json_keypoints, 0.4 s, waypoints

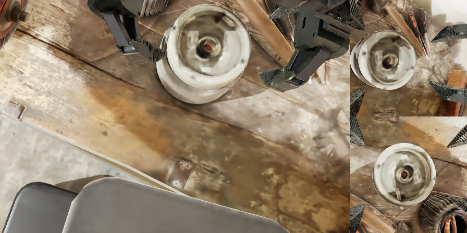R 432 -117 162, -2 28 -96, 100 8 0, 95. L 415 25 161, 10 -66 -75, -99 -16 0, 94. Camera 121 56 840, 23 -11 -97, 29 -94 17
{"right": {"points": [434.8, -151.0, 276.8, 375.0, -121.8, 161.6, 489.2, -112.2, 161.8]}, "left": {"points": [402.6, 103.9, 250.2, 358.6, 16.0, 160.7, 471.6, 34.0, 160.7]}}

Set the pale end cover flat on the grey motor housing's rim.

{"done": true}
